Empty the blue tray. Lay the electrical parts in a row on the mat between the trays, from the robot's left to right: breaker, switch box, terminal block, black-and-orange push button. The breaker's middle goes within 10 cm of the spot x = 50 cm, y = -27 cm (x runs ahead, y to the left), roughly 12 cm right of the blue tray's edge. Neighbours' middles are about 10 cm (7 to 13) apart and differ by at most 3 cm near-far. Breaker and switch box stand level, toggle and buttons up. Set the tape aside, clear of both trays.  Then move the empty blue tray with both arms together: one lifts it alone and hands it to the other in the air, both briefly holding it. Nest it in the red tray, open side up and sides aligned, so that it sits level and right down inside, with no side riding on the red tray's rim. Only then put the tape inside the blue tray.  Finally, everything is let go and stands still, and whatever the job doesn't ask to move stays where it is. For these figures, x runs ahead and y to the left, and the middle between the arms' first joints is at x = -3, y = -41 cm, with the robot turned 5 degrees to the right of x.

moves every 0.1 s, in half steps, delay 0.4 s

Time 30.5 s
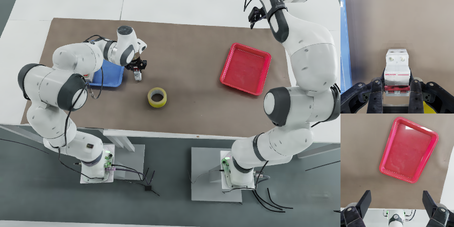C569 R605690430501600496600499499088e602645315 L452776423502600499600498505036e406649331

L497498501502500504525
L498498499502500504525
L498498499501500503525
L496498499501500503518
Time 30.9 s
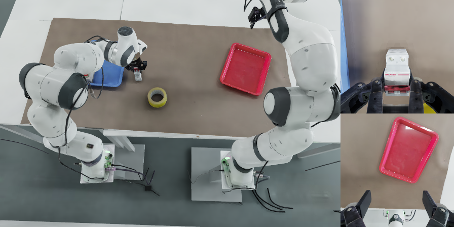C569 R605690430501600496600499499088e602645315 L452777423501600499600499505036e406649332

L496498499500500500506
L496498499
hold
hold
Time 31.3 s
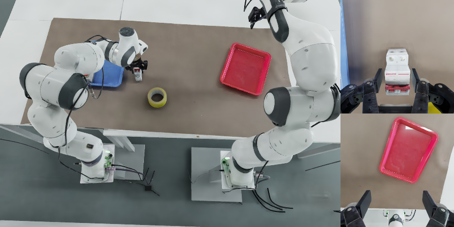C569 R605690430501600496600499499088e602645315 L452777423500600500600500505061e407649332

hold
hold
hold
hold
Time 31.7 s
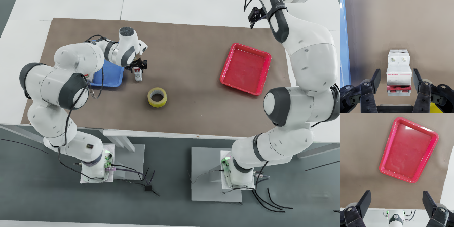C569 R605690430501600496600499499088e602645315 L451776424500600500600500505061e407649332

hold
hold
L501500496
L501502496
L501502496
L501502496
L501502496
L501502496
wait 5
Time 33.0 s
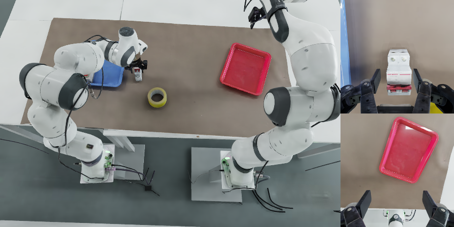C569 R605690430501600496600499499088e602645315 L451777423500600500600500505061e407649331

L500478500
L500456500
L498418499
L496388499
L463380502499500502523
L430386501499502502523
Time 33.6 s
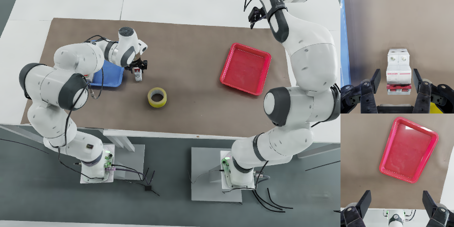C569 R605690430501600496600499499088e602645315 L452775423500600500600500505061e406648329

L402426502499502502522
L392462502500502500509
L392490500
L426506496
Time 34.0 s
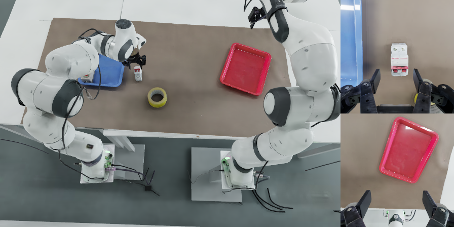C569 R605690430501600496600499499088e602645315 L449759422500600500600500504075e404646322

L428508495499502502500
L425504498
L410502498502504501500
L425500500
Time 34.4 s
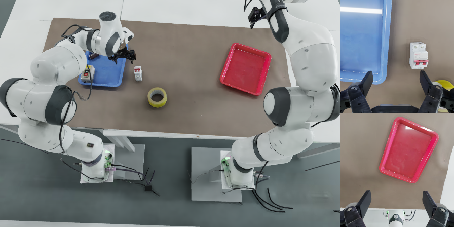C569 R605690430501600496600499499088e602645315 L432754422500600500600500503084e400644315

L421498500
L419498499
L408498501502502501500
L427500501
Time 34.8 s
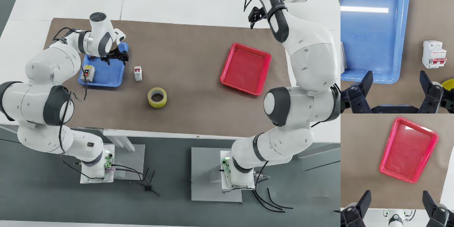C569 R605690430501600496600499499088e602645315 L422755421500600499600500501084e398643313

L424500502503502502500
L420500501
L405500501503504502500
L424498502
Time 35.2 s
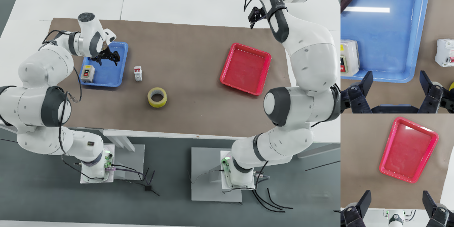C569 R605690430501600496600499499088e602645315 L410754420501600499600499500084e396643311

L418498503
L415498501502502504500
L405500501502504504500
L420500501
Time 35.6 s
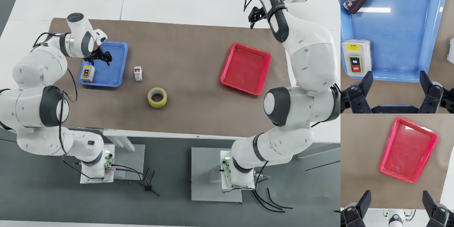C569 R605690430501600496600499499088e602645315 L400754420501600499600499498084e395643310

L425504500502502504500
L434508501501502506500
L438510502503502507500
L442512504503502507500
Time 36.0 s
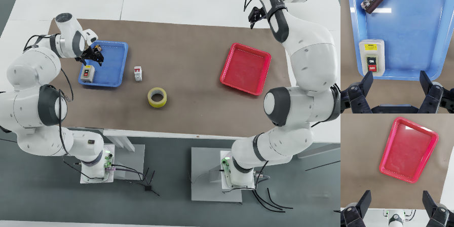C569 R605690430501600496600499499088e602645315 L388754420502600499600498497084e393643309

L446512505503502507500
L458510505501502506500
L467514507500502507500
L473518508500502507500
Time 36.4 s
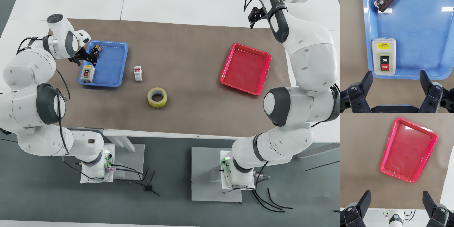C569 R605690430501600496600499499088e602645315 L382755419503600499600497496084e392643309

L476524510500502507500
L473528511500500507500
L472530513500500507500
L472530513500500507500
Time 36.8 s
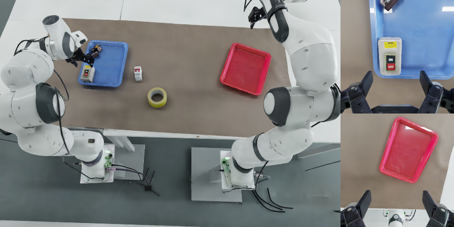C569 R605690430501600496600499499088e602645315 L380756418503600499600497496084e392643309

L474524514500500507500
L476520515500500507500
L476514515500500507500
L476512515500500507500
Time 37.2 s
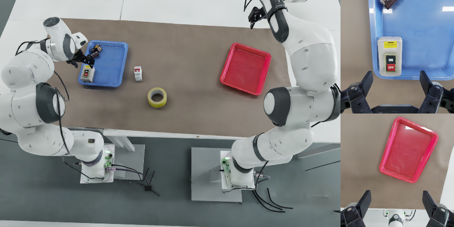C569 R605690430501600496600499499088e602645315 L379758418503600500600497496084e392643309

L476512515500500507500
L476512515500500507500
L479512513
L485508512
